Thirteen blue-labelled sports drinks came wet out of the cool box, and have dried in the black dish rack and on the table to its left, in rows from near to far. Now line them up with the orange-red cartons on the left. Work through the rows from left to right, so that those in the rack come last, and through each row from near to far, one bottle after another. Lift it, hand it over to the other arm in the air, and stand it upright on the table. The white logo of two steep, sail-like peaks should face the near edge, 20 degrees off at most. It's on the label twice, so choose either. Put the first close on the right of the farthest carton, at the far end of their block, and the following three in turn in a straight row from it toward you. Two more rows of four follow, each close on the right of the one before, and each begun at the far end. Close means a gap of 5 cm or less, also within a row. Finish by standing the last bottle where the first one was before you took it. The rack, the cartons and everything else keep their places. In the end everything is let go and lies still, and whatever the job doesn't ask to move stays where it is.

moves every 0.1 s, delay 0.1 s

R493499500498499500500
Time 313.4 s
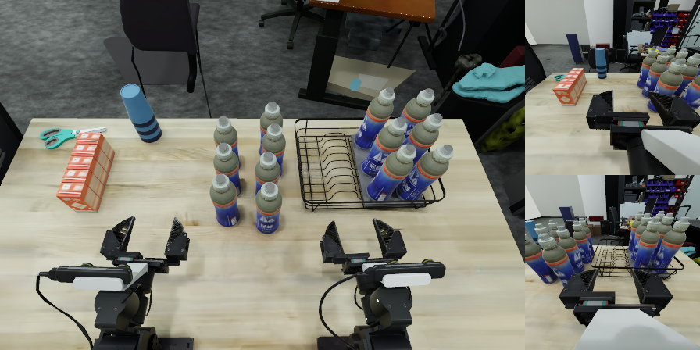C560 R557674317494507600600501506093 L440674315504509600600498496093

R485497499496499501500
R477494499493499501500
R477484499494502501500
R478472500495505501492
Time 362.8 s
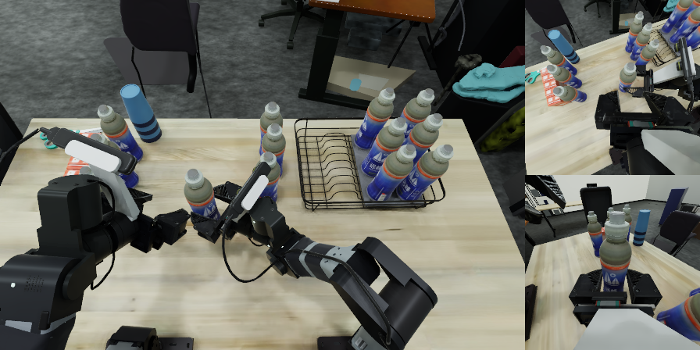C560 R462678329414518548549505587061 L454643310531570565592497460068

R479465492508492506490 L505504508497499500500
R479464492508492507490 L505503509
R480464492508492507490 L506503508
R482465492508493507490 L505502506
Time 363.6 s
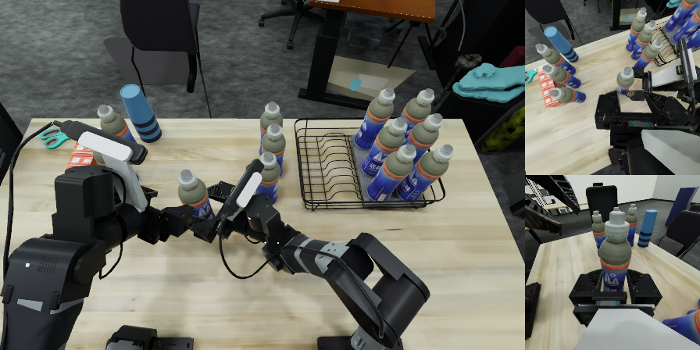C560 R459678328412519543545505589061 L456645313530572563592496461068

R486463493508495507490 L503500501
R489467494508496506490 L502501501
R494474496506497505490
R499483498504499503490
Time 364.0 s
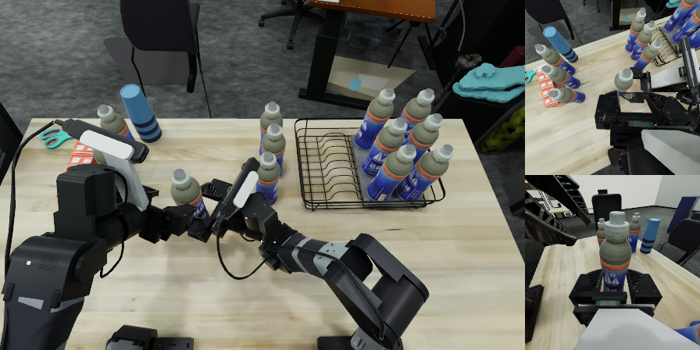C560 R455673327410513540541503591061 L456645313530572563592496461068

R501488499
R502489500
R502490500
R501492500
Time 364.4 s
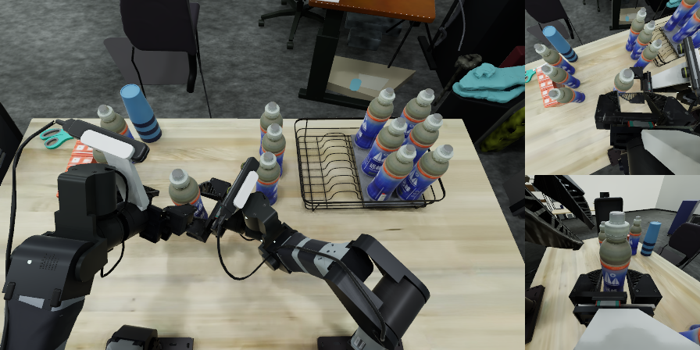C560 R455671327409512540540502592061 L456645313530572562592496461068

R501497501
hold
R501502501
R501502501
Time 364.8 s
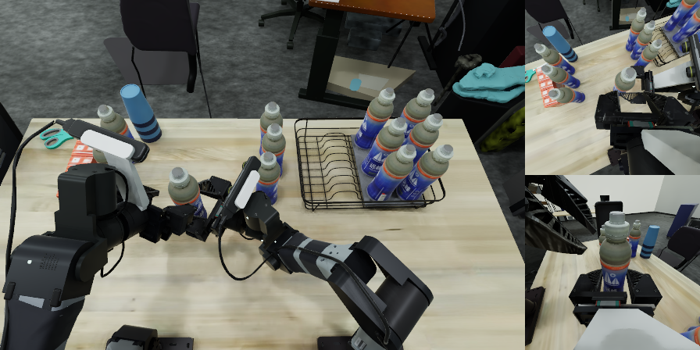C560 R455669327409510540540501592061 L456645313530572562592496461068

R501502501
R501502501
R501502501
R501502501
R500502501
R500502501
R500502501
R500502501 L503498512499500501500
R500502501 L506496524497500502500
L508498529
L508504528
L506505521499500501500
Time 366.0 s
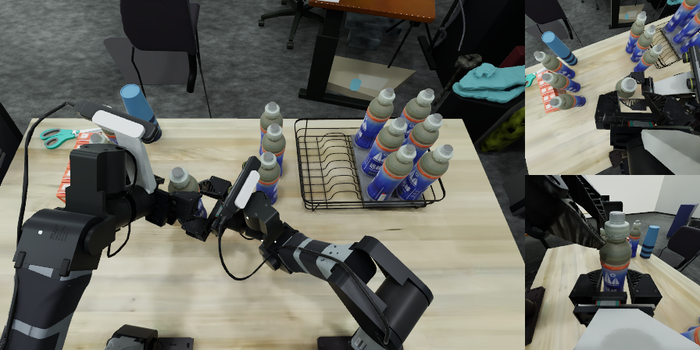C560 R455669327409510540540501592061 L459645320529575560591496460068

L505497518
L503496511
L502498507
L500498504502499500495
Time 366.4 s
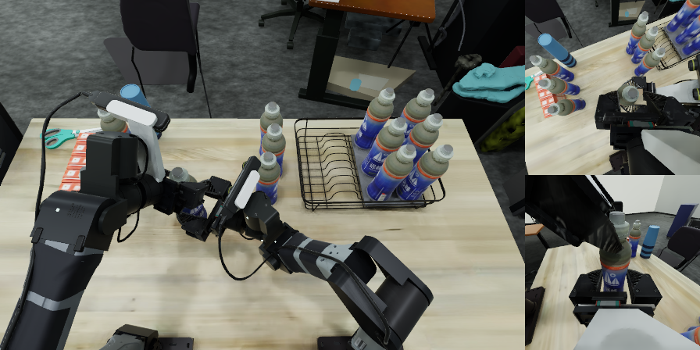C560 R455669327409510540540501592061 L460646325529575559591496459068

L500497504502499500495
L500498503501499500492
L500499503501499500494
L500499503501499500460
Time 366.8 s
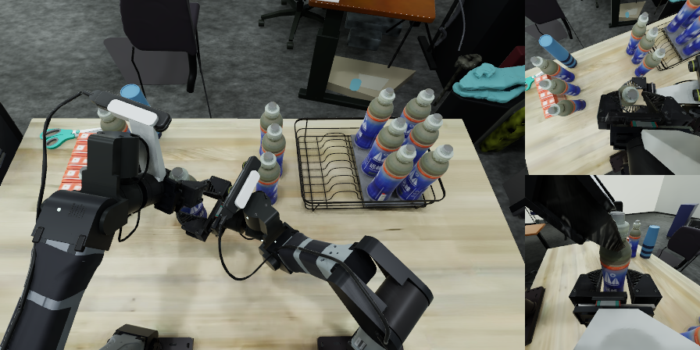C560 R455669327409510540540501592061 L460645326529575560591497460060

L500499502501499500460
L501500500500500499462
L503500499499501499463
R500503500499500499533 L503500499499501499463
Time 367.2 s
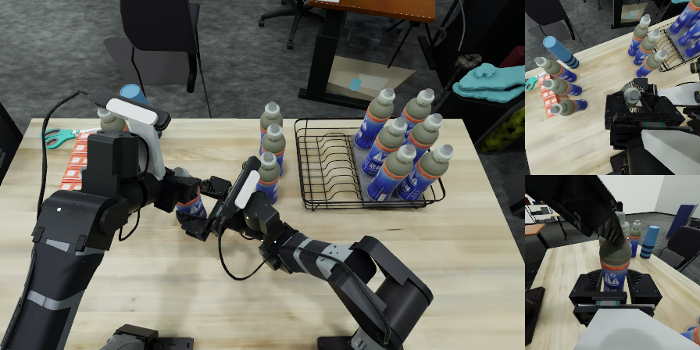C560 R455669327409510540540501592061 L460645326527575561592498461038

R501505499498500499533 L502500499500501499463
R508507496498504497526 L492501499500495498490
R518523491494507493500 L481496498503490498490
R529533489491511490500 L468497497504483498490
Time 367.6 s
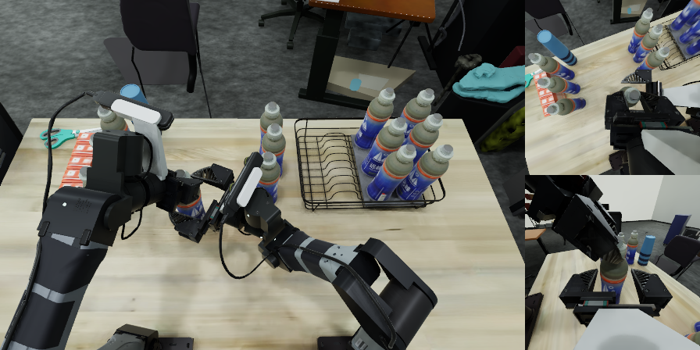C560 R455660328409502542542498591092 L460648326527577558592496462038

R537544487488514488500 L457497497506477499490
R541548490486517487500 L449495497507473501490
R543546493486518487500 L446496497506471501490
R544544498486519487500 L445497497506470501490
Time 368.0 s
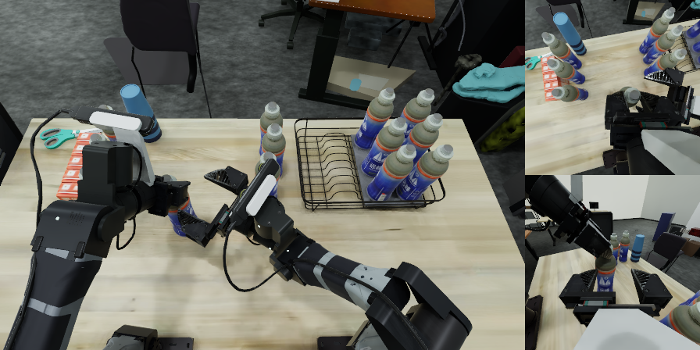C560 R463657325415506552552499585092 L451651325517577562598495480038

R545543500486519488500 L445498497506470501490
R545544502486519488492 L445498496506470502490
R545545502486518488492 L444497494506470502490
R546545503485518488488 L444496493506469503490
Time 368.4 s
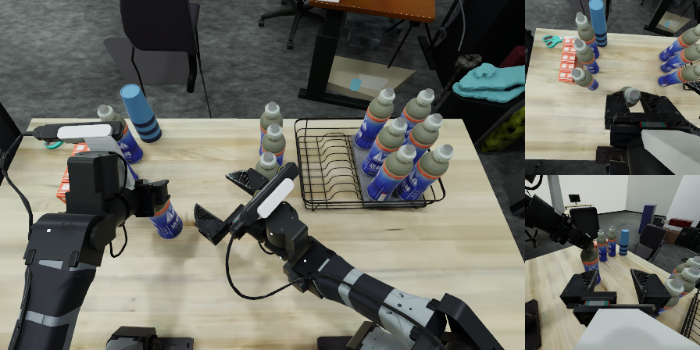C560 R475654326426512566566500575087 L439653324500576565600494507038

R547545504485518488492 L443496491506469503490
R547543506485519489488 L444495489506469503490
R548540508486520490491 L443494487506469504490
R548536509486520491495 L443493485507469505490
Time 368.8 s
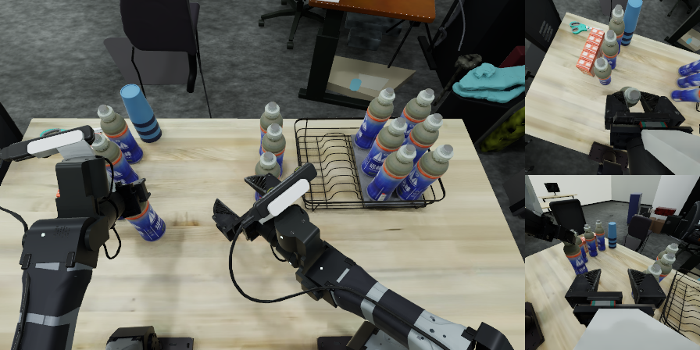C560 R486654327437521575577501564072 L426656322482576562594494534038

R547531509487520492500 L443492484507469505490
R546525511488520493500 L443493481506469505490
R542522512489519494500 L447493481505470506490
R534524510490516495500 L457492485505476506490
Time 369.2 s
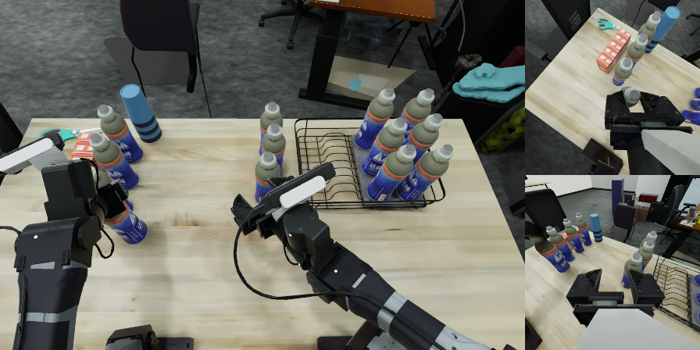C560 R498655329452529583587501550069 L413657320466575557582494557038

R527528510489514495500 L462495487504479506490
R523531511489513494500 L465498488503481506490
R521531512489513494500 L467501487501482505490
R519535511489512493500 L469501487501484505490
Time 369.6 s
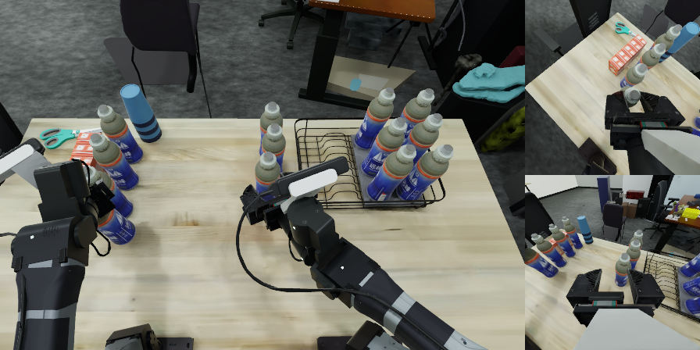C560 R504652332462531587592503539069 L406658318456573552571493570038

R516539508488510493500 L473498489501486506490
R514540508489509493500 L477498491501489506490
R511539509489508494500 L480499492501490506490
R510540510489508493500 L481501492501491505490
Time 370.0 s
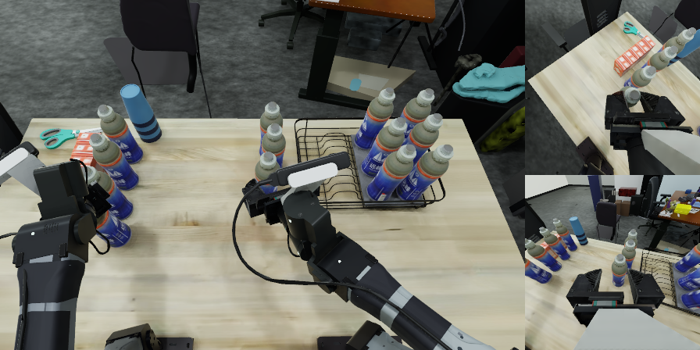C560 R506652335468533589594504533069 L403660317453573549566493575038

R510540510489508493500 L482502491500491505490
R510540509489508493500 L482502492500491505490
R510540506490507493500 L482499492500492506490
R510539503490505493500 L482496492501493506490
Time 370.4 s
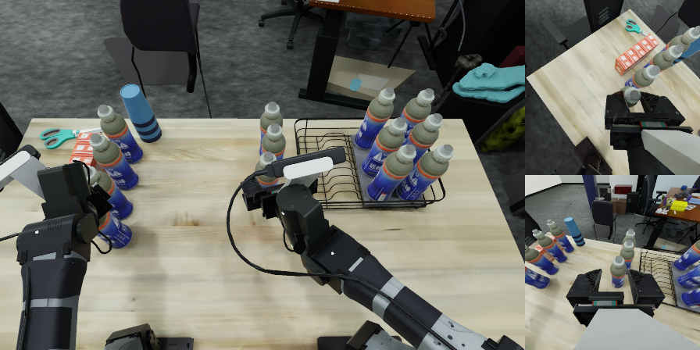C560 R506653338472535589596504528069 L402663317452574547564493576038

R510538501490504493500 L483494491501493506490
R509537501491503494500 L483493491501493506490
R509538501491503493500 L484493491501494506490
R509539500491503493500 L484493491501494506490
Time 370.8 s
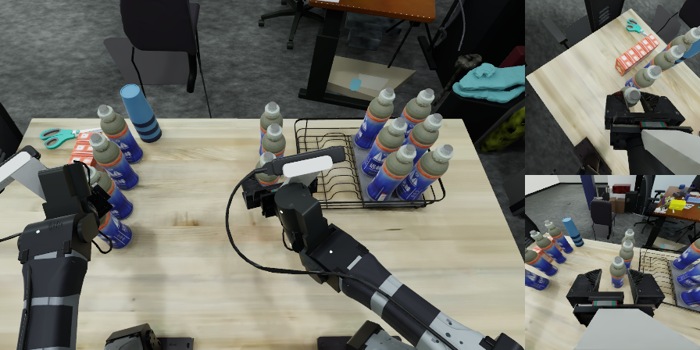C560 R506653339473535590596504527069 L402663317452574547564493577038

R508535499492503494500 L486493492501494506490
R507526498494502496500 L491492494501496505490
R506520497495501497500 L495493496501498503490
R504515498497501497500 L497494497
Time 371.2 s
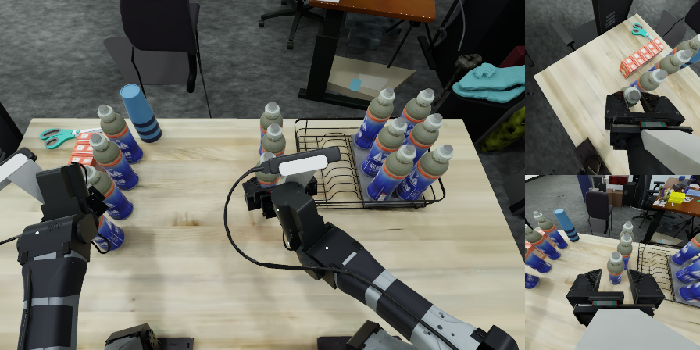C560 R508659339477541588597502525069 L398663316447572544560495580038

R501508498 L499497499
R500504499
hold
hold
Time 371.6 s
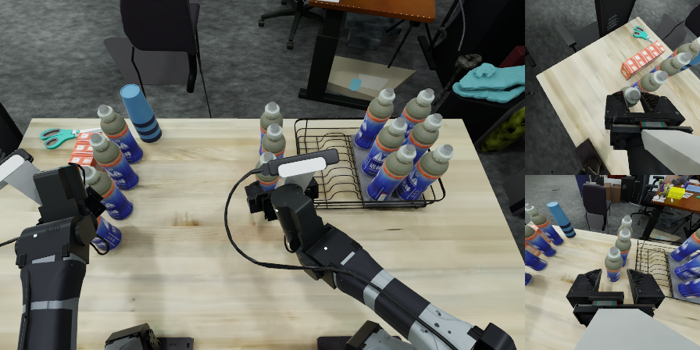C560 R509662339479543587597500524069 L398662315446571544559495580038

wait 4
R496501514 L501503502499500499490
R493503528 L500506503499499499490
R490502535 L500509504498498498490
R488490538502498502500 L500512505498498497490
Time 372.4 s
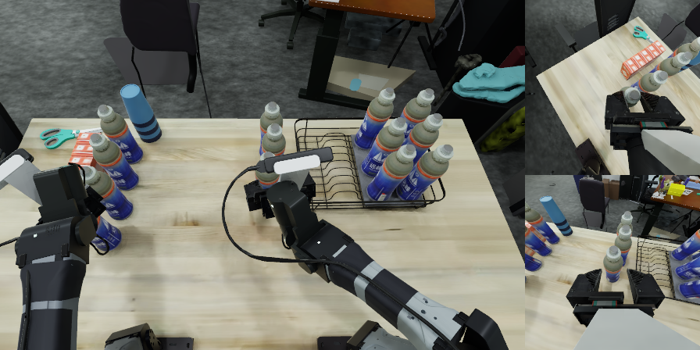C560 R509668343482547587598498522069 L398662315446571544560495580038

R486479533504497504500 L500513505498497497490
R487477528505496504500 L500511504498497497490
R489480518504496504500 L500508504499497497490
R491481512504496503500 L500507503
